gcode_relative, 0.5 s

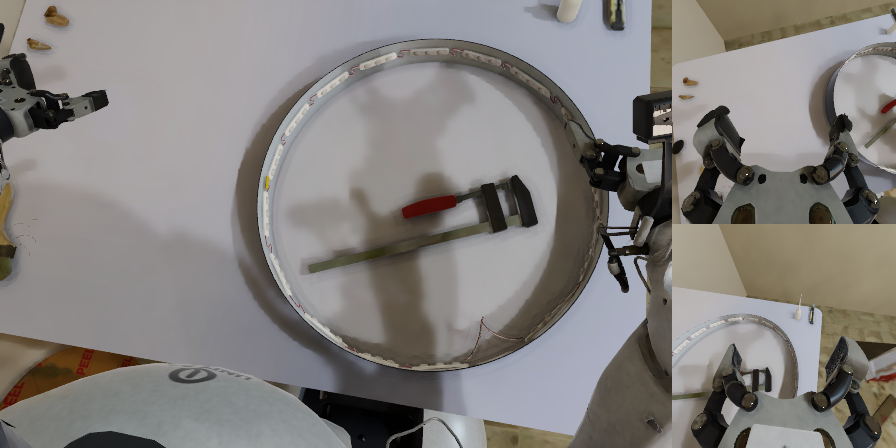R 455 -349 295, 93 25 -26, 25 -97 -1, 120. L 459 345 305, 77 -22 -60, -26 -97 1, 120. Camera 174 -185 845, 22 23 -95, 15 -97 -20

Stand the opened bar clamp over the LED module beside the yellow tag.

T1 G91 G1 X-8.7 Y24.6 Z-47.4 A-4.3 B14.6 C0.5 S49.4
T2 G91 G1 X5.8 Y-37.5 Z-11.6 A-12.5 B-2.0 C6.0 S47.5
